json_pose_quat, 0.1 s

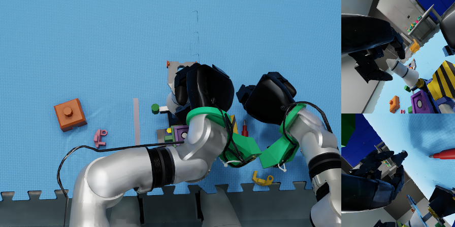R 404 -198 75, 60 -22 -76, 35 94 0, 35, tips -3 61 135, -4 104 133, -43 38 56. L 363 -31 199, 35 52 -78, -79 61 5, 56, tips 8 -53 136, 5 -115 137, -37 -38 67. Camera 79 29 1040, 29 -2 -96, -7 -100 0
{"right": {"position": [0.404, -0.198, 0.075], "rotation": [0.338, 0.164, 0.925, -0.061], "gripper": 0.035, "thumb": [-0.003, 0.061, 0.135], "index": [-0.004, 0.104, 0.133], "middle": [-0.043, 0.038, 0.056]}, "left": {"position": [0.363, -0.031, 0.199], "rotation": [0.284, -0.409, 0.851, 0.167], "gripper": 0.056, "thumb": [0.008, -0.053, 0.136], "index": [0.005, -0.115, 0.137], "middle": [-0.037, -0.038, 0.067]}}

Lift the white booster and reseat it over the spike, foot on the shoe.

{"right": {"rotation": [0.339, 0.164, 0.924, -0.061], "gripper": 0.000}, "left": {"position": [0.368, -0.032, 0.203], "rotation": [0.297, -0.412, 0.847, 0.157], "gripper": 0.063}}
